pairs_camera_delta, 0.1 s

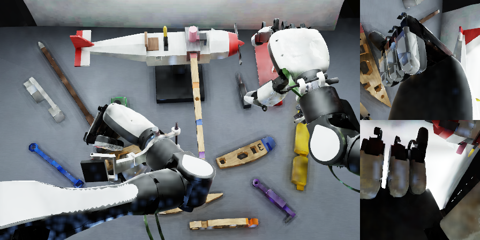R 146 -99 757, -75 -5 66, -14 99 -8, 88, tips 35 129 70, 36 16 81, 25 72 4, 40 72 -9, 54 69 -26. L -147 81 773, -25 51 82, -36 -84 40, 40, tips 29 -102 70, 31 -39 72, 17 -69 6, 31 -69 -8, 46 -70 -20. Camera 745, 0 -44 -90

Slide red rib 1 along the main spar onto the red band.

R: position x=+0 y=+0 z=+0 grip=+5 thumb thumb_x=+0 thumb_y=-1 thumb_z=+0 index index_x=+0 index_y=+0 index_z=+0 | L: position x=+0 y=+1 z=+3 rotation rx=-0.2 ry=+0.7 rz=+0.0 grip=+6 thumb thumb_x=+0 thumb_y=+0 thumb_z=+0 index index_x=+0 index_y=+0 index_z=+0
